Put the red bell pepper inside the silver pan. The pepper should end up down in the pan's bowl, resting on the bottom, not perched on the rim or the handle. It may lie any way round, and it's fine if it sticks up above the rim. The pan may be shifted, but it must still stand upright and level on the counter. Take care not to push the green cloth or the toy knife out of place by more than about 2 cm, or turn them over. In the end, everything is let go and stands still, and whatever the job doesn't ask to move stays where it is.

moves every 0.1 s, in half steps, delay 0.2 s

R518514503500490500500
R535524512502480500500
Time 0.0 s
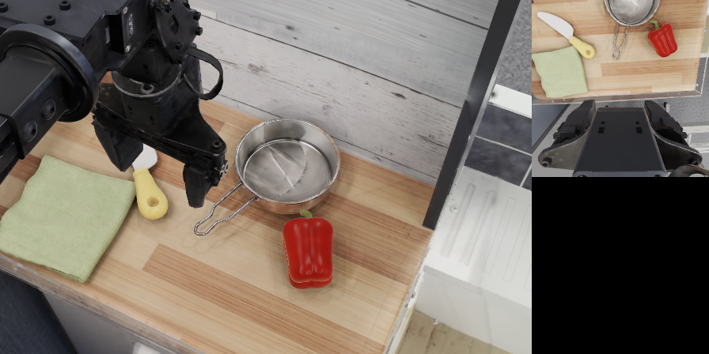C556 R483607322501600499413501550056

R551536514502478500500
R557546515500478500500
R553544515500480502500
R551546512500480502500
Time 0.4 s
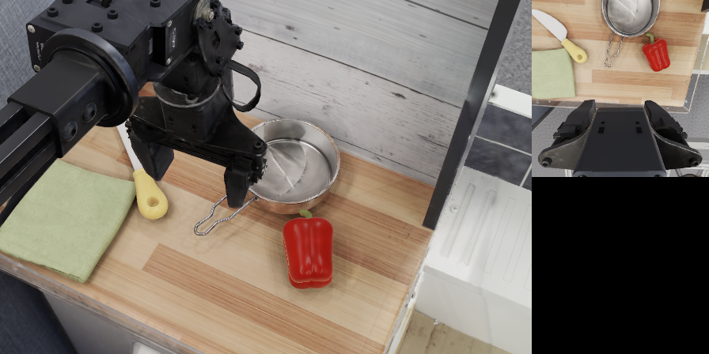C556 R490611323502600500407502537056

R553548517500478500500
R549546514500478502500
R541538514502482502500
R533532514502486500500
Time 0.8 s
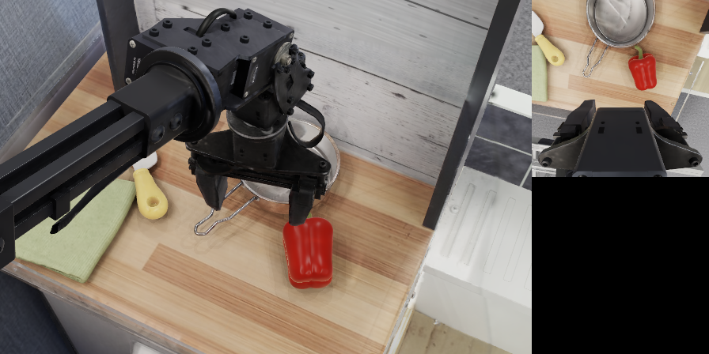C556 R500621325501600498402501521056

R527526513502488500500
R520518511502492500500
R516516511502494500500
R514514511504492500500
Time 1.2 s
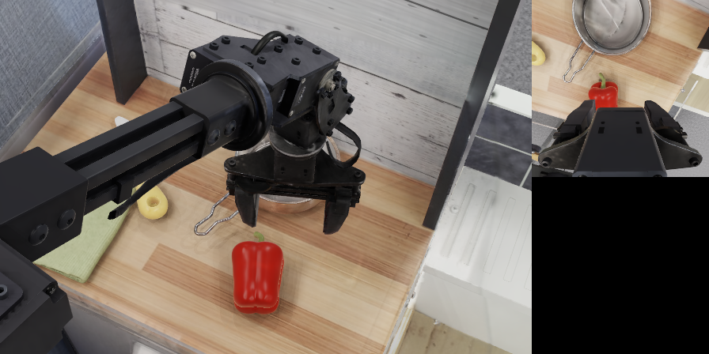C556 R505627326500600498401500511056

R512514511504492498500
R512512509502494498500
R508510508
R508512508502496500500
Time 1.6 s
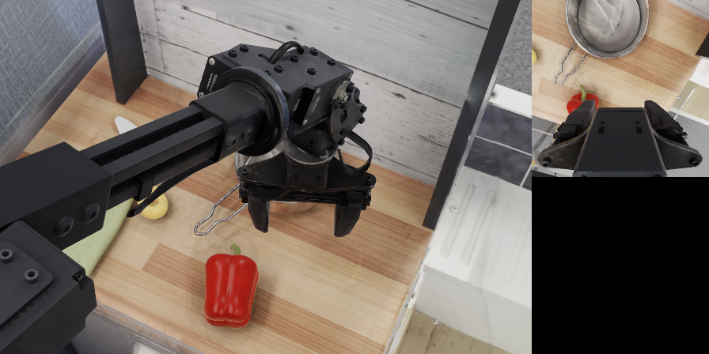C556 R507630327500600498400500506056

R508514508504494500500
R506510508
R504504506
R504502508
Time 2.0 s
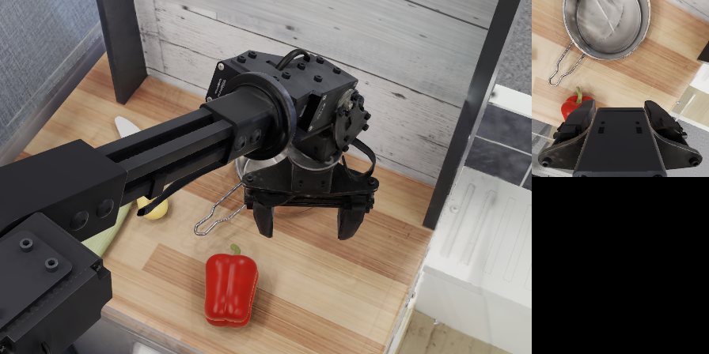C556 R508632327500600499400500503056

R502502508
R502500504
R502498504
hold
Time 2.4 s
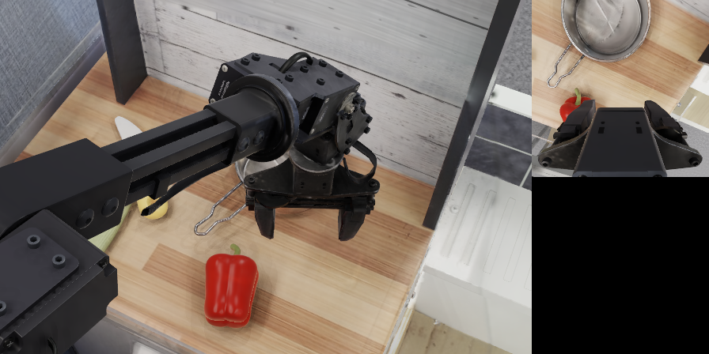C556 R508633327500600499400500503056

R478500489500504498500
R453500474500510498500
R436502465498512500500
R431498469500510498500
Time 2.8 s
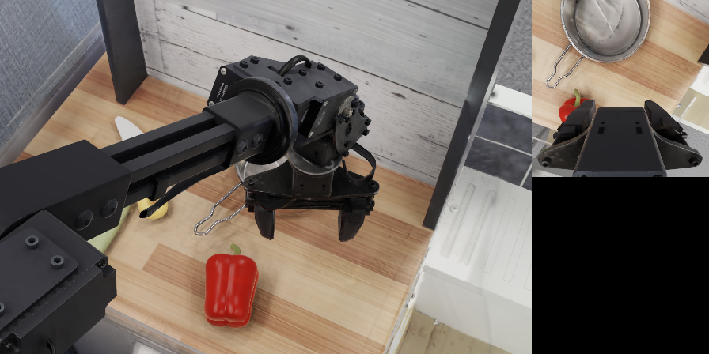C556 R506634324500600499400500506056

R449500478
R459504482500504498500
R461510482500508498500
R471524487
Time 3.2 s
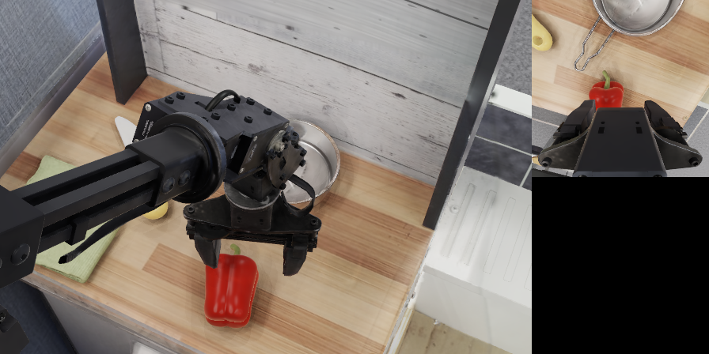C556 R496634320500600500401500514056

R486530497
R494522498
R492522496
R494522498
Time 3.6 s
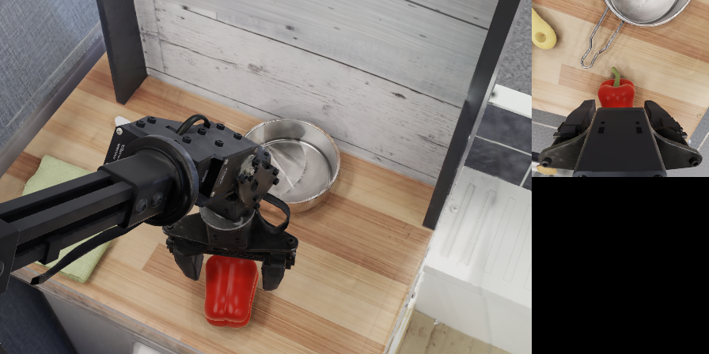C556 R493638319501600501401501515056

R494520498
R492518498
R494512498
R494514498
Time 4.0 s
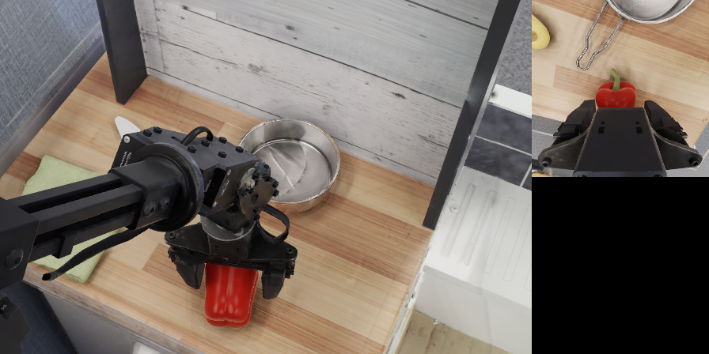C556 R493641319502600501401502515056

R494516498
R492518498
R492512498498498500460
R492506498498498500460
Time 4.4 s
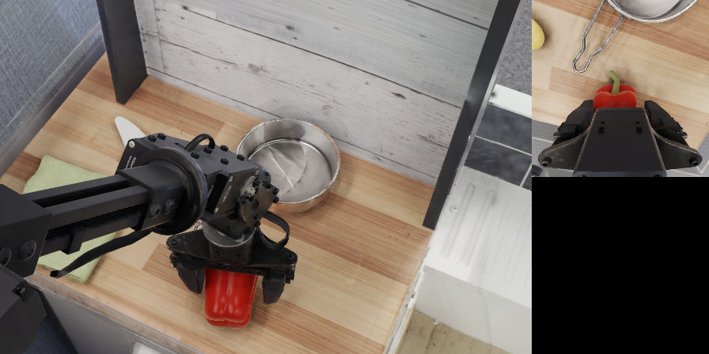C556 R494643319502600501401502516056

R492502498498498502460
R492502498498498502460
R492502498498498500460
R494502498498500500460
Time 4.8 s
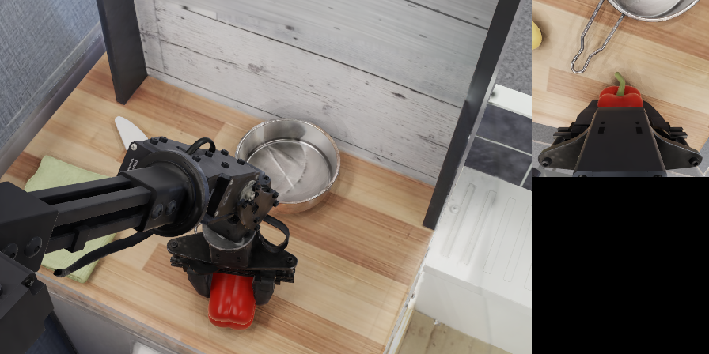C556 R494644319502600501401502516040

R494502498
R494502498
R496502498
hold
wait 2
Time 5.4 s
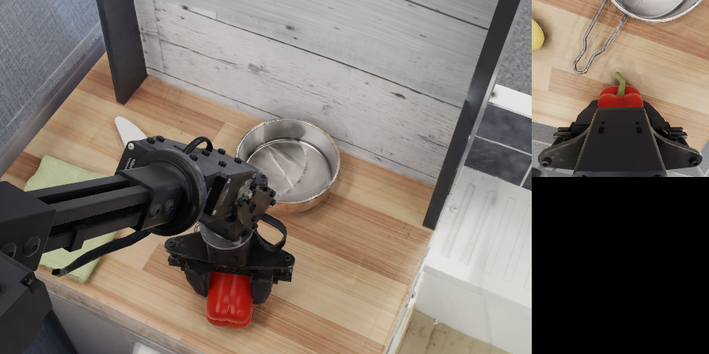C556 R493644319502600501401502515040

R502478508
R505456516
R516448539
R531450562506502496490
R531456566
R531470566
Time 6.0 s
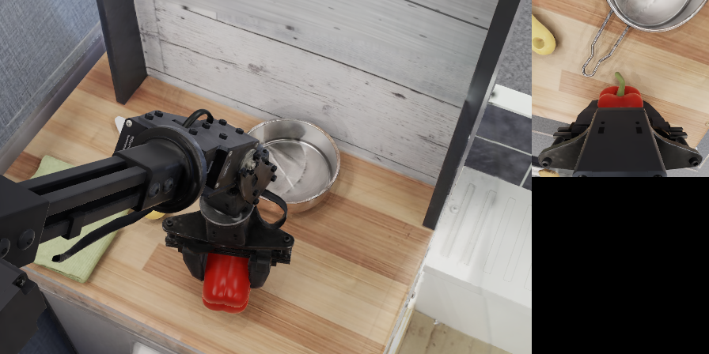C556 R494637324501600501401501516040

R533480570500502498490
R531484566
R520488541
R520492533
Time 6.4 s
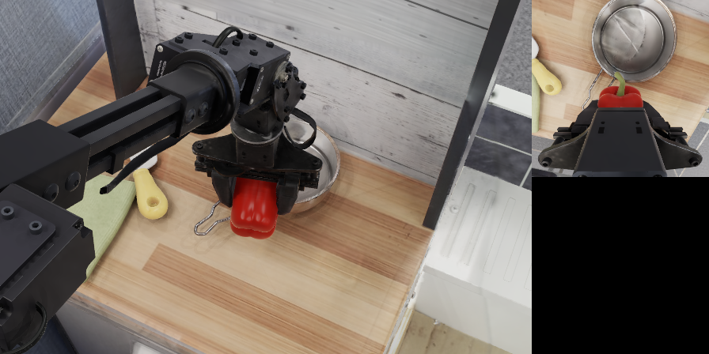C556 R499633337501600501401501517040

R520494535
R520496535
R517496527
R515494523500502498490
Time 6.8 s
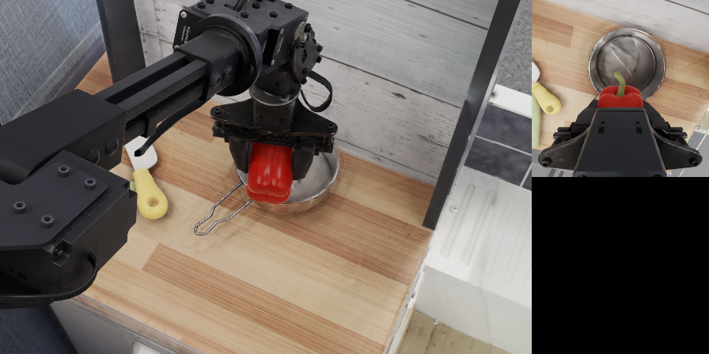C556 R502632343501600501401501517040

R511494515
R512496511
R512496511
R513500513
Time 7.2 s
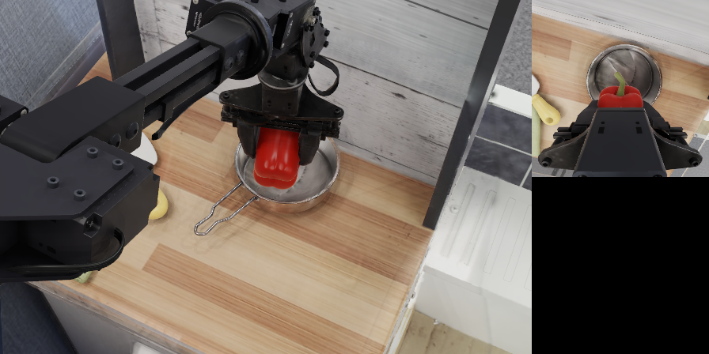C556 R503633347501600501402501518040

R513500515
R511500515
R510496508
R508494502
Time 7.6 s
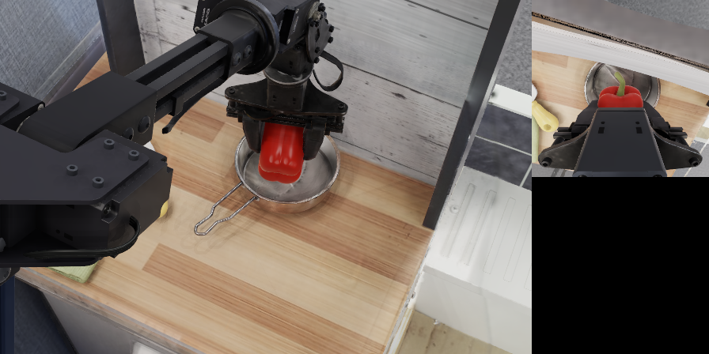C556 R504634349501600501402501518040

R508492502
R508490502
R508492502
R508492502
R506494500
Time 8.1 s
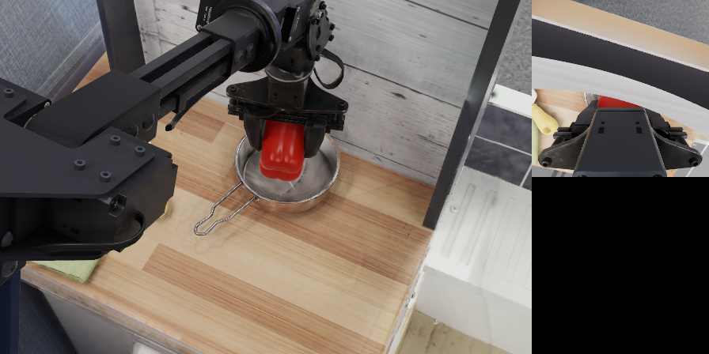C556 R504634350501600501402501518040

R504496500
R504496500
hold
hold
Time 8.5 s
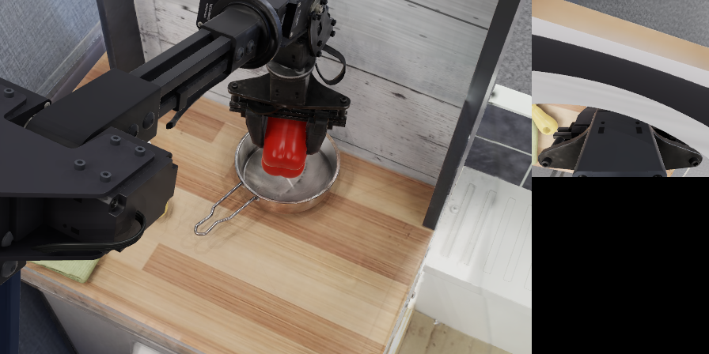C556 R505634350501600501402501517040

hold
R504510498
R508518496502500500490
R506530498
R504532500
R502532496
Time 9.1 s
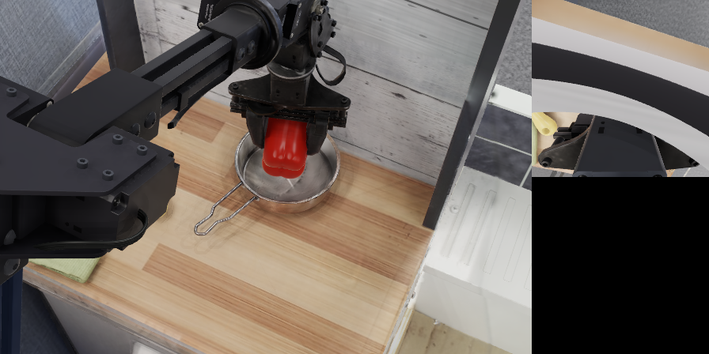C556 R505635351502600502402502517040

R502528498
R502520498
R502518498
R502518498
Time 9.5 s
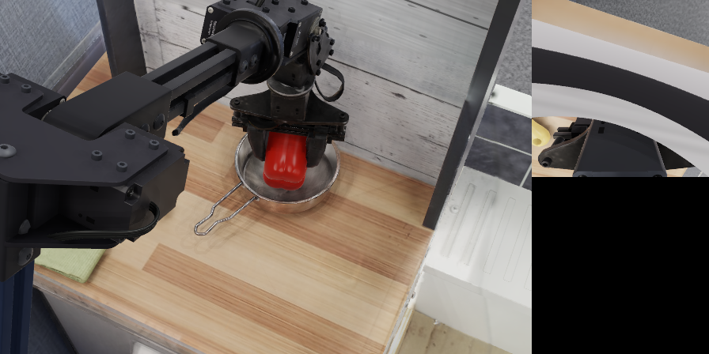C556 R505640350502600501402502518040

R502520500
R502520498
R502514500
R502508498
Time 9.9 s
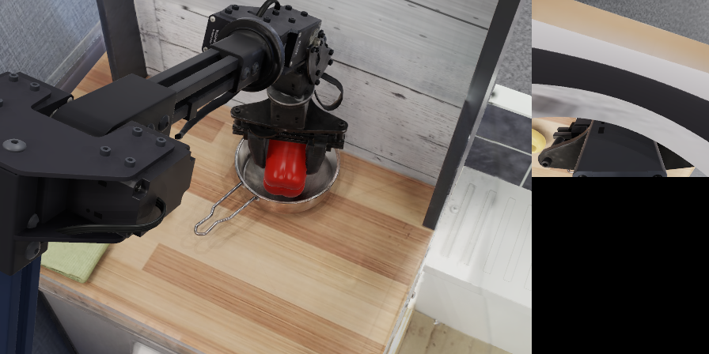C556 R505643350502600501402502518040

R502504498
R502504500
R502504500
R502504500
R502504498
R502504498
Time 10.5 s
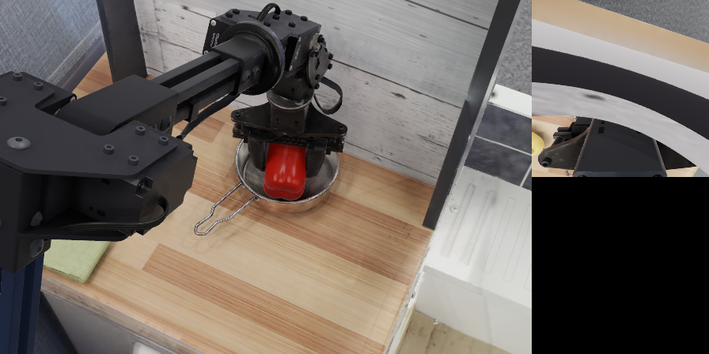C556 R505643351502600501402502518040

R502502498
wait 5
R500502500500500502514
R500502500500500502510
R502502498500502500508
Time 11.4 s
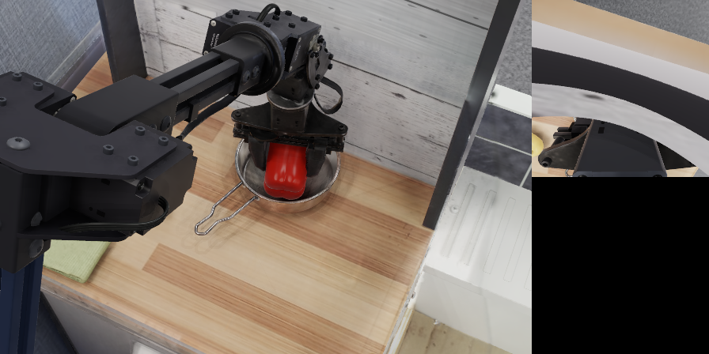C556 R505643351502600502402502518041

R498496504
R496494506
R498494504
R498468504
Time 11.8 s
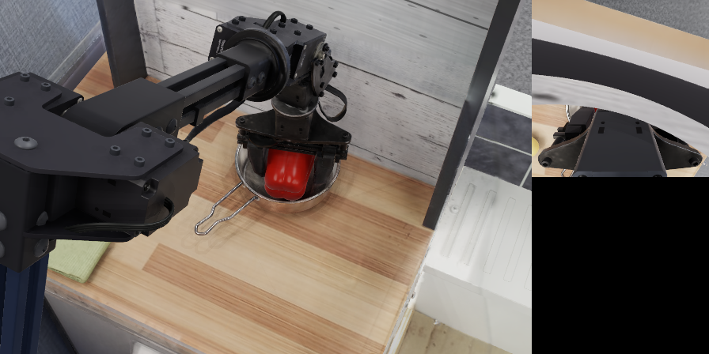C556 R506645350502600501402502519049

R498442504
R496408502500498500506
R500382502502498498506
R502422502
R502470502
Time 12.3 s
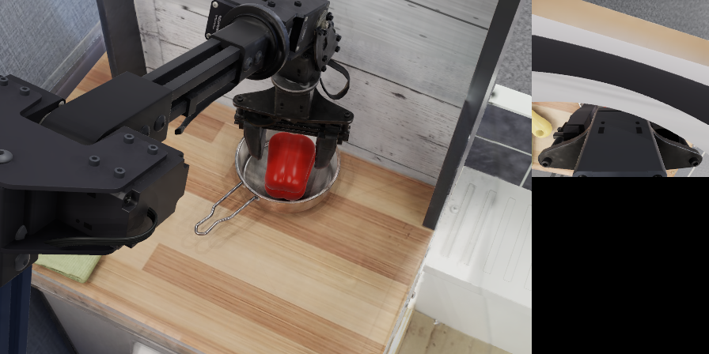C556 R506631349500600499402501519054

R498494498
hold
hold
hold
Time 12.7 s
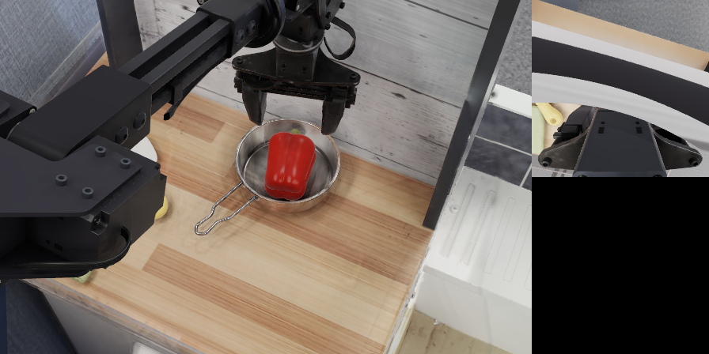C556 R506626350502600502402502519055

hold
hold
hold
hold
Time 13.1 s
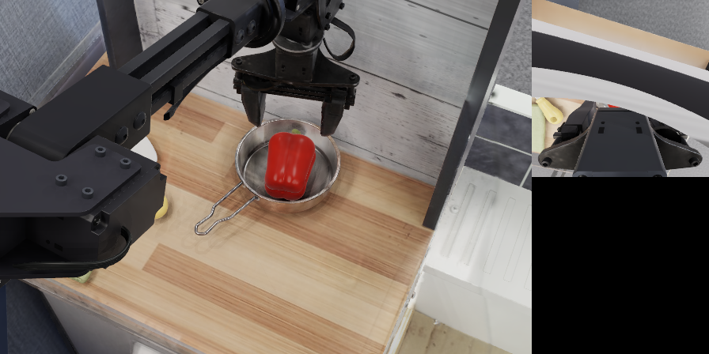C556 R506626350502600502402501519055

hold
hold
hold
hold
